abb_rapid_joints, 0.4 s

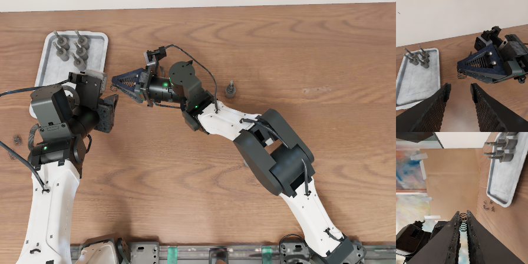R joints 42 137 90 48 -38 91, 407 241 176, 19 98 1, 1 1 -100, 15. L joints 12 71 47 -16 23 18, 360 260 192, 77 -23 -59, -30 -96 -1, 32. Camera 24 24 895, 33 3 -94, -1 -100 -3
T_ROB_R: MoveAbsJ [41.7,137.0,89.7,48.2,-38.0,90.6], vmax, fine, tool0;
T_ROB_R: g_MoveTo 14.8;
T_ROB_L: MoveAbsJ [11.6,70.7,46.8,-16.0,23.2,18.1], vmax, fine, tool0;
T_ROB_L: g_MoveTo 31.9;

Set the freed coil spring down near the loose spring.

T_ROB_R: MoveAbsJ [42.1,137.2,91.0,47.4,-36.8,91.1], vmax, fine, tool0;
T_ROB_R: g_MoveTo 9.0;
T_ROB_L: MoveAbsJ [11.5,70.5,45.7,-15.8,21.8,17.0], vmax, fine, tool0;
T_ROB_L: g_MoveTo 31.4;
